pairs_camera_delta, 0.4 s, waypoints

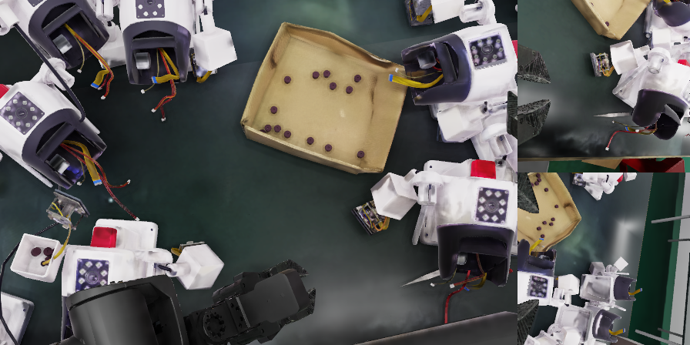R 334 -123 682, -35 -59 73, 90 -43 8, 95. L 69 167 835, 60 -8 79, 39 90 -20, 21. Camera 996, 0 -22 -98

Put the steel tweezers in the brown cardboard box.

L: position x=+141 y=+25 z=+80 rotation rx=+2.4 ry=+4.6 rz=+3.5 grip=+1
